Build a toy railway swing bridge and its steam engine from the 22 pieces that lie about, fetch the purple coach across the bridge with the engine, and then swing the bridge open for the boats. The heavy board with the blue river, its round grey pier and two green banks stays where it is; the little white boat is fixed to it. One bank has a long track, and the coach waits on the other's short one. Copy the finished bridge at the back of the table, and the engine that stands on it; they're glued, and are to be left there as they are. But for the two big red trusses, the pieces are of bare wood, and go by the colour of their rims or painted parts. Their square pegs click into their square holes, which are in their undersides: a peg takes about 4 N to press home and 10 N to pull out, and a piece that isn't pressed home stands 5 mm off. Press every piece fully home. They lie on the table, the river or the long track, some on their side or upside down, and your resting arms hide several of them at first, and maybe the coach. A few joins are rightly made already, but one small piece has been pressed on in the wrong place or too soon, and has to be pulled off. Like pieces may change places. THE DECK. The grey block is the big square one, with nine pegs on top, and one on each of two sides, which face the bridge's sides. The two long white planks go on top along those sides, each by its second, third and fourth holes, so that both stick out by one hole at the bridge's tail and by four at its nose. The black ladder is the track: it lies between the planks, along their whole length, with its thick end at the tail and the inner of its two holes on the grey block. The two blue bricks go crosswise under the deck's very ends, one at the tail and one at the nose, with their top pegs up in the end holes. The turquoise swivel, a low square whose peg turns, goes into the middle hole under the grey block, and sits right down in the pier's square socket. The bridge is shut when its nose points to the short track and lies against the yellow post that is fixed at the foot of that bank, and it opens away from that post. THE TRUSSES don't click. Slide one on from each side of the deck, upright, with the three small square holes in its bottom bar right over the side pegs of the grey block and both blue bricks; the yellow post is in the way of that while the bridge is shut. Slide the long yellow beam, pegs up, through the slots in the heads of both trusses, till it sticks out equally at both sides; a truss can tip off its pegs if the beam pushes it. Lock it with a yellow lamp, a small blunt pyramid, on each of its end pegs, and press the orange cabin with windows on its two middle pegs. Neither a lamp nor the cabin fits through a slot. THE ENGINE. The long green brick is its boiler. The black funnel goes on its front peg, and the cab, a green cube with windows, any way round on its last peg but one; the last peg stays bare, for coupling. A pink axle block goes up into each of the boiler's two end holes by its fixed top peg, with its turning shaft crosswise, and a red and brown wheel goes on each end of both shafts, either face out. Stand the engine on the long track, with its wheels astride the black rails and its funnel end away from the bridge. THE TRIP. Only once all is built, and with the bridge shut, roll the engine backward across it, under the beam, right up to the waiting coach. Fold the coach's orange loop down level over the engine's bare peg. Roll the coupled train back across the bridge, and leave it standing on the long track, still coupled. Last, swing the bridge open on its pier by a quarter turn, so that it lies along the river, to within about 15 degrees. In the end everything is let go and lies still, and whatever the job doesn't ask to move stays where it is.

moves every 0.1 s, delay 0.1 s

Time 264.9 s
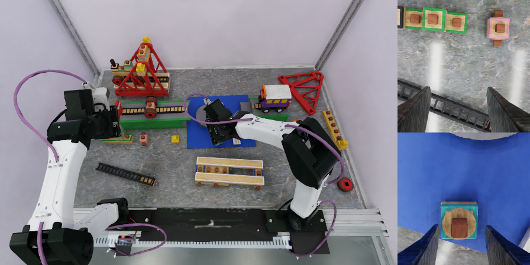C561 R518704359483587547594499535037 L424663348497576564600500505044

hold
hold
hold
R499499500500500501463
R499499500500500501463
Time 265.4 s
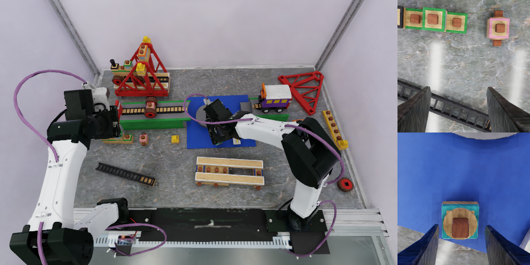C561 R517704359482587546593500536031 L424663348497576564600500505044

R499499500500500501477
R500499500500500500489
R500499500500500500489
R500499500500500500489
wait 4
R500483502
R499466504500501500490
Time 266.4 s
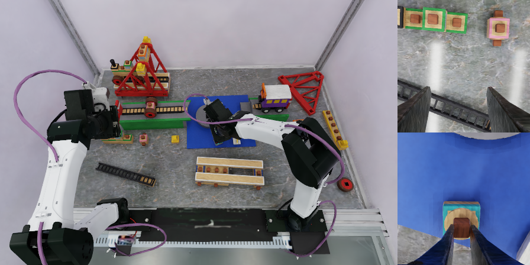C561 R517704359482587546593500536012 L424663348497576564600500505044

R495452522500507500490
R491442541501513501490
R492455549500517501490
R499480544497519498490
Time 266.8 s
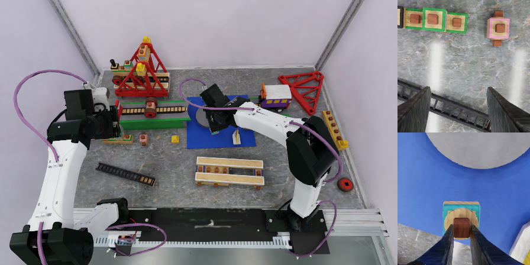C561 R512689368480584550595503532013 L424663348497576564600500505044

R506502533494519494490
R506513530494518494490
R503512530496517496490
R504509528498516497490
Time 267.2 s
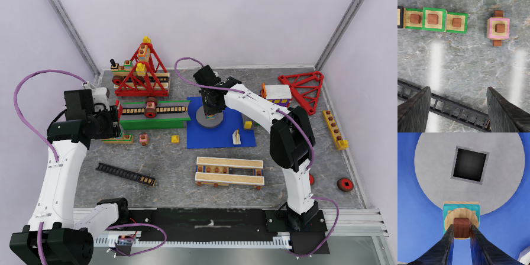C561 R509688382488586550598503518013 L424663348497576564600500505044

R505507525499514497490
R506503516500511497490
R507505509500508497490
R508508504500507497490
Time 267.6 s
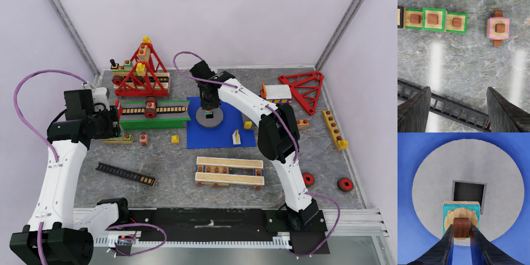C561 R508691389493587549600503508012 L424663348497576564600500505044

R507509504501506498490
R506510505501505498490
R506512505501505498490
R506514506501505498490
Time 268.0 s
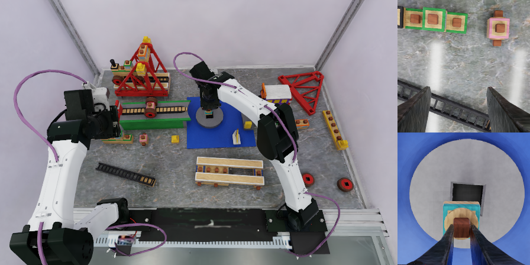C561 R508692390494587549600503506013 L424663348497576564600500505044

R506516505501505498490
R507516505500505498490
R507512504501504498490
R506509505501504498490
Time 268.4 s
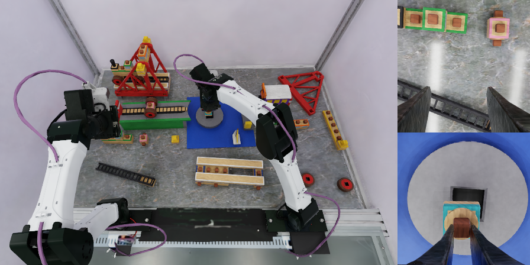C561 R508695390495587549600503506012 L424663348497576564600500505044

R506506504501504498490
R505504504501504498490
R506504504501504498490
R506503504501504498490
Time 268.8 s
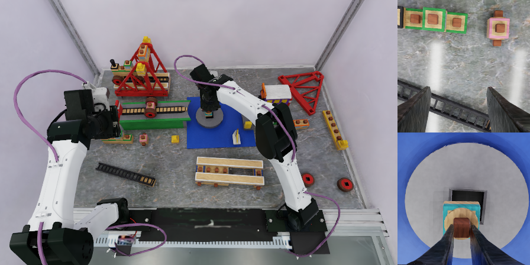C561 R508696390495587549600502505013 L424663348497576564600500505044

R505502503501503498490
R504501503
R502500502
hold
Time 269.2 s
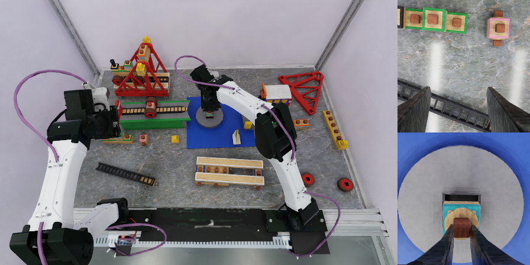C561 R510697391498587550600501503012 L424663348497576564600500505044

hold
R499498500
R499498500
R499498500
R499498500
R499498500
R499498500
R499498500
hold
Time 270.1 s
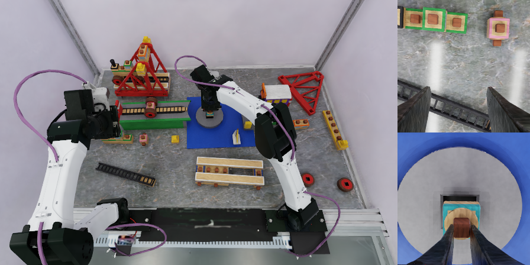C561 R510697391499587550600500502013 L424663348497576564600500505044

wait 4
R499504498
R498507497
R498508497
R498511497
R498513497
R499515497
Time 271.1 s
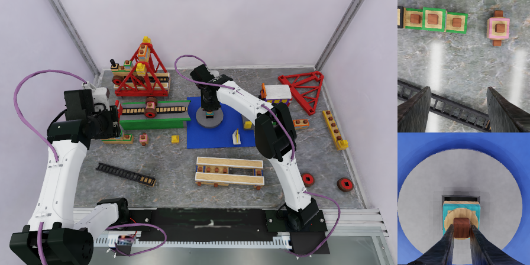C561 R510697392498586550600501502013 L424663348497576564600500505044

R500515497
R499515497
R499514498
R499514498
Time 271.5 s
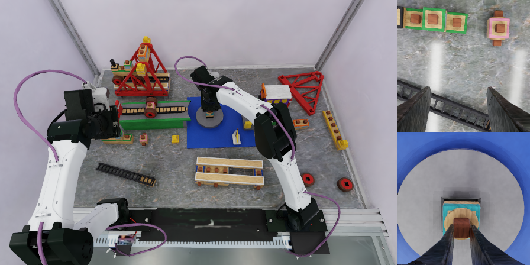C561 R510698392498586550600501502013 L424663348497576564600500505044

R500513497
R500512497
R500511496
R500511497
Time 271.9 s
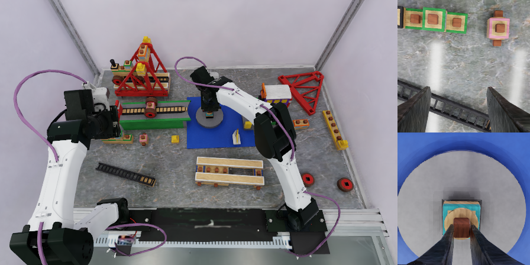C561 R509699392498586551600501502013 L424663348497576564600500505044

R500511497
R500509497
R499506498
R499502499
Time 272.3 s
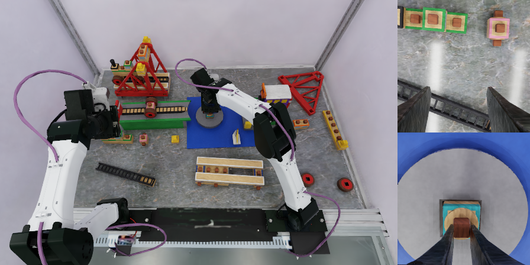C561 R510701391499587550600500502012 L424663348497576564600500505044

R499502499
R499502499
R499496500
R500487501
R499483500500496499490
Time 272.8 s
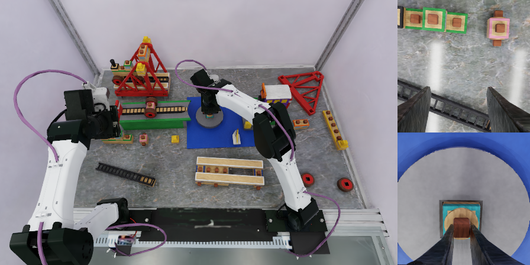C561 R510702391499587550600501501013 L424663348497576564600500505044

R499481500501494499490
R499485500501494499490
R499490499500495499490
R499490499500495500490
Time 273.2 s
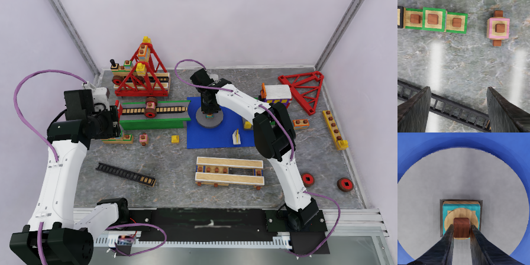C561 R510701391499587550600500503013 L424663348497576564600500505044

R500490500500496500490
R499490499500496500490
R500490499500496500490
R500490499500496500490
R499490499500496500490
R500490499500497500490
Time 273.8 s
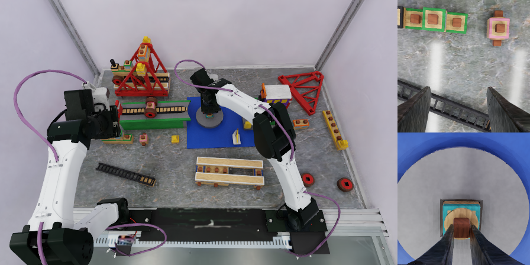C561 R510701391498587550600500504013 L424663348497576564600500505044

R500490500
R500490500
R500490500
R500491500
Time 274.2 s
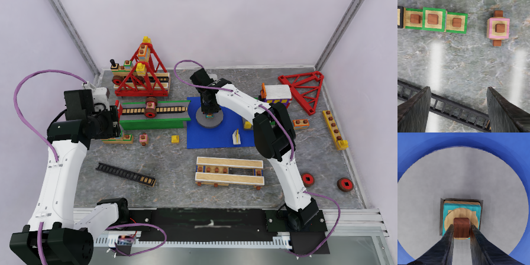C561 R510701391498587549600499507012 L424663348497576564600500505044

R500492500
R499493501
R499494501
R499494501
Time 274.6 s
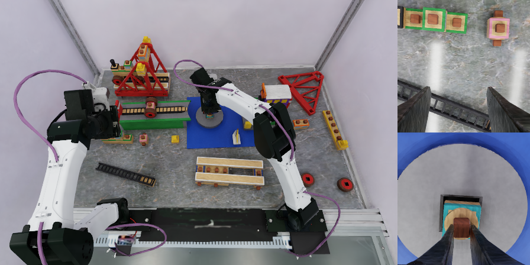C561 R510700390498587548600499507013 L424663348497576564600500505044

R499494502
R499495502
R499497502
R499498502
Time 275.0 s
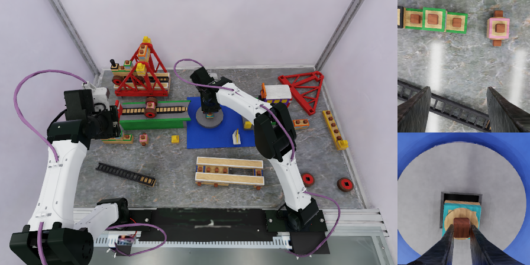C561 R510699390497587549600499507013 L424663348497576564600500505044

R499500502
R499501502
R499501502
R499501502
R499501502
R499500502
R500503503
R501506504501499500490
R501507503
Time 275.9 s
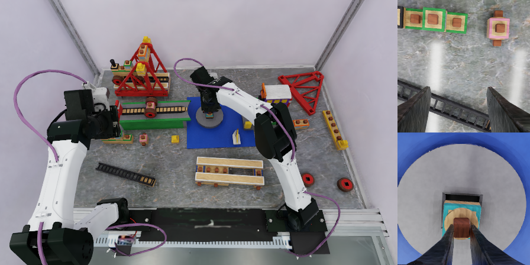C561 R509699391497587549600500507012 L424663348497576564600500505044

R501509502
R502512499
R503514497
R504515496498499498490
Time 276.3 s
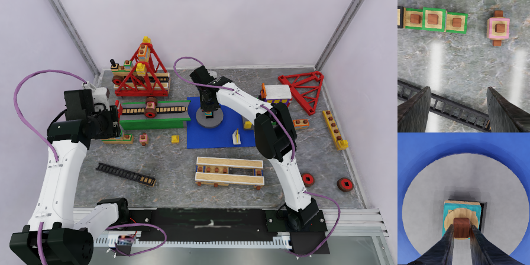C561 R508698392495585552600501507013 L424663348497576564600500505044

R505515495497499498490
R505514495497499497490
R505513495497499497490
R505513495497499497490
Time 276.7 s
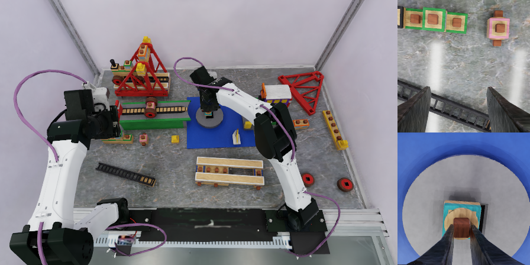C561 R508698392495585552600502507013 L424663348497576564600500505045

R505512495497499498490
R504511496497499498490
R503507498
R501505499
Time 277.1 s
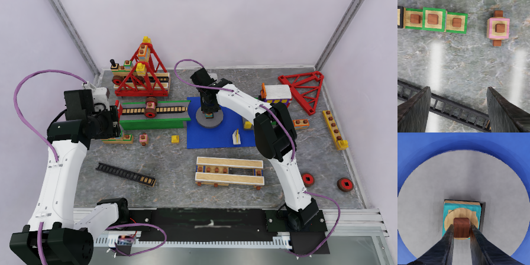C561 R509700391496586551600501507012 L424663348497576564600500505045

R501505499
R501505499
R501504499
R501504499
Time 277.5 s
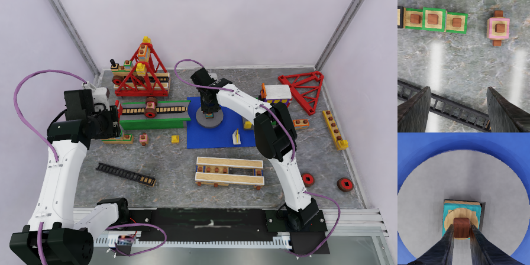C561 R509700391496586550600501508013 L424663348497576564600500505045

R501504499
R500504499
R500504499
R501504499
R500503499
R500503499
R500503499
R500502499
R500502499
R500502499
R500502500
R500502499
R500496500
R500489501
R500487499
R501485497501499500490
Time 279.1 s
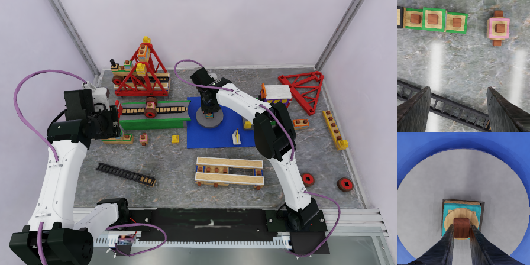C561 R509701391496587549600500508012 L424663348497576564600500505045

R500488498
R500490500
R500490500
R500490500
R500490499
R500490499
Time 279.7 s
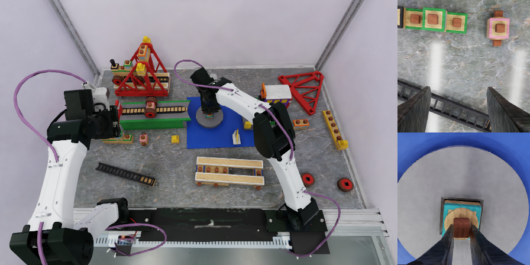C561 R509701391497588548600499508012 L424663348497576564600500505045

R500489499
R500486500
R501486500
R501486500
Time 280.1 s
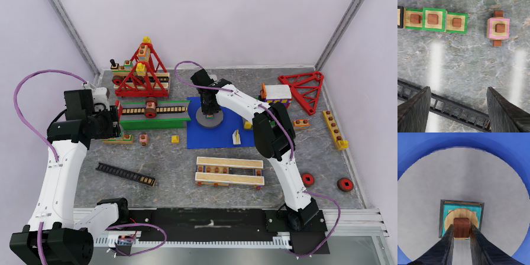C561 R509702391497587549600499508012 L424663348497576564600500505045

R500487500
R500492500
R499498501
R499503502
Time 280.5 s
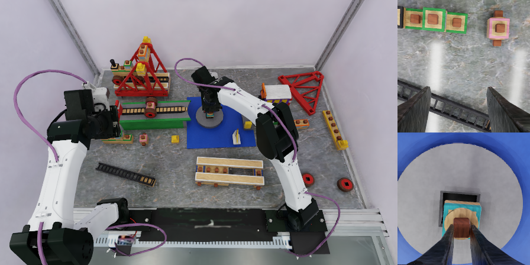C561 R510698390496587550600500509013 L424663348497576564600500505045

R499503502
R499503502
R498503502
R498503502
R498503502
R499503502
R499503502
R499503502
R499503502
R499503502
R499503501
R499503501
